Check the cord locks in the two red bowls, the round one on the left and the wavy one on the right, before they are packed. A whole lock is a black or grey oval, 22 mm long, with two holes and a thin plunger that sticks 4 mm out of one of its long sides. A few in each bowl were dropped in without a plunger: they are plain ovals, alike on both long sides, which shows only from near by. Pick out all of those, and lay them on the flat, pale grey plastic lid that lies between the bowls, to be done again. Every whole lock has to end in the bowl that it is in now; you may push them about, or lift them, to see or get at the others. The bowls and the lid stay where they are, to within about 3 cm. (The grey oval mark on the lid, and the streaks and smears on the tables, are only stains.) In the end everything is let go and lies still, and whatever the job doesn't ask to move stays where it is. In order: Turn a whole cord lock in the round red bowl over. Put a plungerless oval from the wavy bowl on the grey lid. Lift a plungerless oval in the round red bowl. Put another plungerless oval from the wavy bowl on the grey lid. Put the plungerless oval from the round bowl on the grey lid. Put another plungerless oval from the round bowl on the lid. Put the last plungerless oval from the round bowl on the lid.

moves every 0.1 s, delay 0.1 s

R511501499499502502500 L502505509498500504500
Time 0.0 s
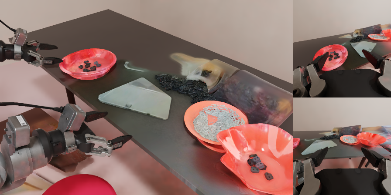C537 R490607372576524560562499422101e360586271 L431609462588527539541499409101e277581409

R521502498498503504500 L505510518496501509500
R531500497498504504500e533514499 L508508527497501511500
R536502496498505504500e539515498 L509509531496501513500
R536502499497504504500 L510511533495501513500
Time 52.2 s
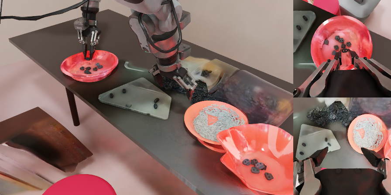C537 R525617412522594526577500436100e475486331 L444630490490594467404500529021e376524484

L502498501
L501498501
hold
hold
hold
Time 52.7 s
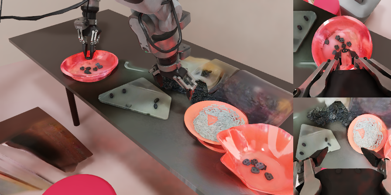C537 R525617412522594526577500436100e475486331 L444630491490594467404500529021e376523484

hold
L507499495500495500490
L513498490500490500490
L518496485499486500490
L521495483499483500490
L521495483500483500490
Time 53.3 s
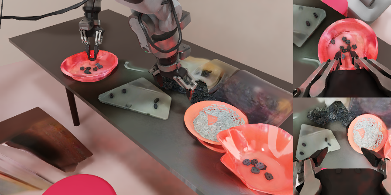C537 R525617412522594526577500436100e475486331 L450629487496594466401500512021e376522485

L521495482500483500490
L521496481500483500490
L521496481500484500490
L521497481499484499490e501493500
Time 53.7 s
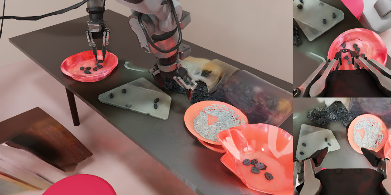C537 R525617412522594526577500436100e475486331 L459628480505594466401499485021e376521485

L521498481499483499490
L518500483500483501490
L520500480500483501490
L522501480500484500490
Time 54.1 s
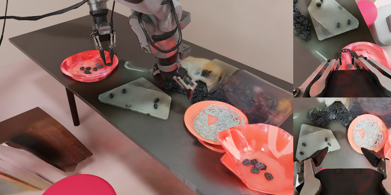C537 R525617412522594526577500436100e475486331 L468627473514594469409500459021e376519485

L521502479500484499490
L520505480499483500490
L518508479499484501490
L519509480499484500490
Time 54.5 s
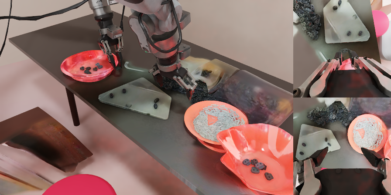C537 R525617412522594526577500436100e475486331 L477628467522594474423500436021e377521484

L519510479499483500490e505515497
L518511479499483500490
L517510479499485500490
L510507485499491500490
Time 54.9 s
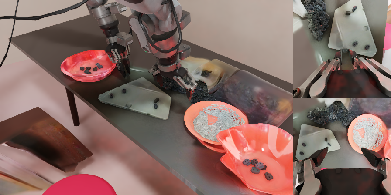C537 R525617412522594526577500436100e475486331 L485632461528594481442501418021e380526483

L507508488499495500490e511497494
L507509492499495500490e513492493
L506509496501496501490
L505507498501496501490
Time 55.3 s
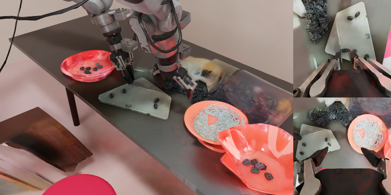C537 R525617412522594526577500436100e475486331 L489635456530594482450499413021e383526481

L504506496
L502507496e510491495
L501508498e511487494
L500508504
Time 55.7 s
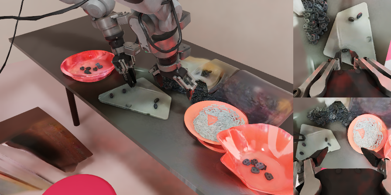C537 R525617412522594526577500436100e475486331 L491637454530594482453499412021e386526479

L501508503
L501505500500499500514
L499503499500500500513e504494498
L499501499500500500510e503493498
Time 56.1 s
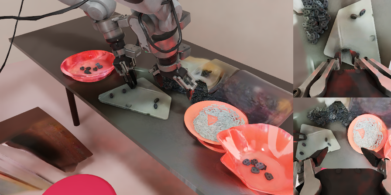C537 R525617412522594526577500436100e475486331 L491639455530594483453499412026e388525478

hold
hold
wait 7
L500492500
L500483500
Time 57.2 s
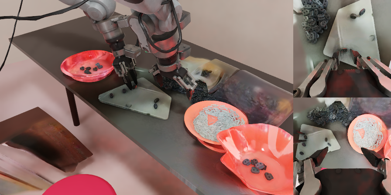C537 R525617412522594526577500436100e475486331 L491639455530594484453500412032e389522478

L499473503500500500540
L497468505500500499540e496468502
L494468509500500499540e494464502
L489471516502500500538
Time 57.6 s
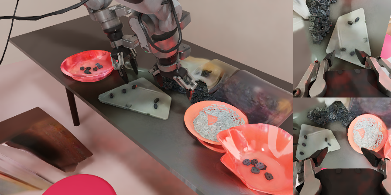C537 R525617412522594526577500436100e475486331 L489629455530594482453499412068e386515479

L487474516501500500526
L487475515500500500514
L489479514e491472499
L491482512e496470496
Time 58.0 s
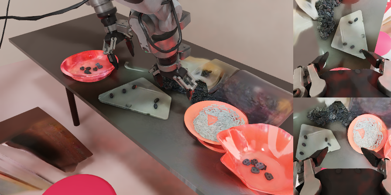C537 R525617412522594526577500436100e475486331 L485619461531594483453499412100e381506481

L494490509
L498497504
hold
hold
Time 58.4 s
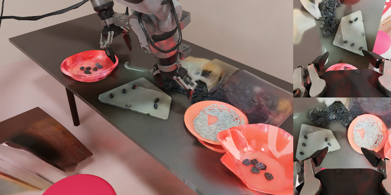C537 R525617412522594526577500436100e475486331 L483616463530594483453500412100e380499480

hold
hold
hold
hold
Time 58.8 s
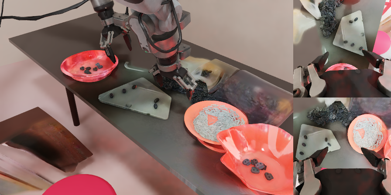C537 R525617412522594526577500436100e475486331 L483616463530594483453500412100e380499480

hold
hold
hold
hold
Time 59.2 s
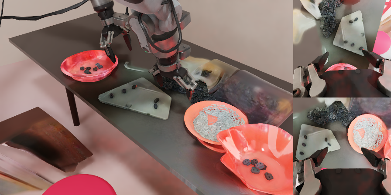C537 R525617412522594526577500436100e475486331 L483616463530594483453500412100e380499480

hold
hold
hold
